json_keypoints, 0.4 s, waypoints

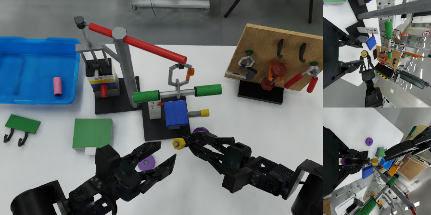R 384 -70 144, 50 76 -43, 79 -20 58, 19. L 333 8 209, 56 -71 -43, -65 -70 31, 50. Camera 171 15 1012, 33 0 -94, 1 -100 0
{"right": {"points": [324.1, -161.1, 195.3, 368.1, -66.4, 132.9, 399.1, -74.1, 155.4]}, "left": {"points": [265.6, 92.5, 261.2, 310.1, -17.0, 220.3, 355.6, 32.3, 198.7]}}

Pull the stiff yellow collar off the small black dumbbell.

{"right": {"points": [324.3, -161.1, 195.4, 374.2, -67.9, 137.4, 393.1, -72.5, 151.1]}, "left": {"points": [283.7, 67.9, 245.7, 328.0, -41.7, 204.4, 374.3, 8.3, 183.1]}}
